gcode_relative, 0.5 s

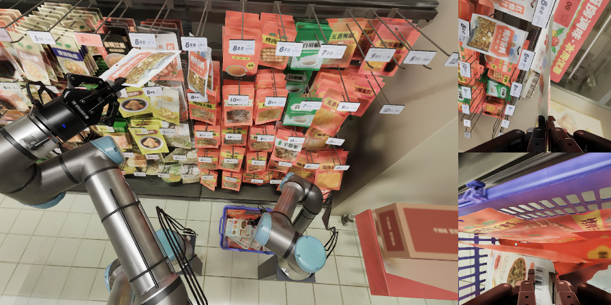R 313 -133 236, 9 52 -85, -8 -85 -53, 19. L 253 295 1596, 80 -60 0, 22 30 93, 4. Camera -129 43 1941, 53 1 -85, 5 -100 2

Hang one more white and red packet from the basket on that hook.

T1 G91 G1 X-1.8 Y5.5 Z18.6 A0.0 B0.0 C0.0 S0.0
T2 G91 G1 X0.0 Y0.0 Z0.0 A0.0 B0.0 C0.0 S0.1
